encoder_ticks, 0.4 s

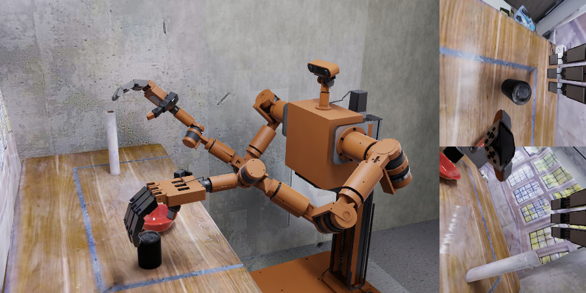R joints 135 -99 -65 -86 109 12 -99, 688 -413 341, 61 51 -60, -63 77 2, 111, tips -129 -33 146, -220 -158 113, -198 -191 110, -169 -216 98. L joints -149 -74 -56 78 7 -44 138, 798 229 151, -10 -14 -99, 69 70 -17, 115, tips -132 41 142, -208 171 112, -182 200 111, -153 225 99. Torso joints 483. Base. Camera 1185 1523 899, -39 -86 -34, -91 41 0
3581,924,1312,1072,3293,2185,926,111,-129,-33,146,-220,-158,113,-198,-191,110,-169,-216,98,348,1208,1413,2933,2129,1549,3618,115,-132,41,142,-208,171,112,-182,200,111,-153,225,99,483,0,0,2048

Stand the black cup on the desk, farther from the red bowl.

3581,924,1312,1072,3293,2185,926,110,-130,-33,146,-219,-157,113,-198,-190,110,-169,-215,98,362,1195,1409,2894,2157,1591,3605,114,-132,40,142,-207,170,113,-181,200,111,-153,225,100,483,0,0,2048
